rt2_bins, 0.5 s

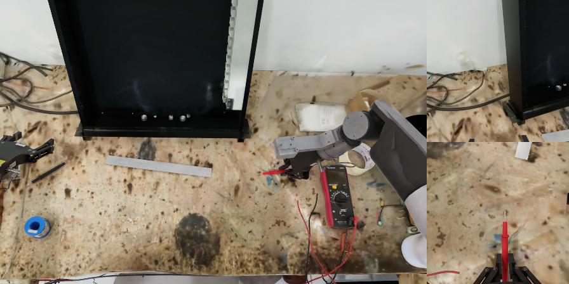R 424 -284 63, -5 40 -92, 99 11 -1, 9. L 464 330 152, 77 -21 -60, -26 -97 0, 70. Camera 137 -17 860, 42 -9 -90, -3 -100 9

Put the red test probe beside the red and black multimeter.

0 129 96 99 129 128 133 255 128 128 128 128 128 128 0
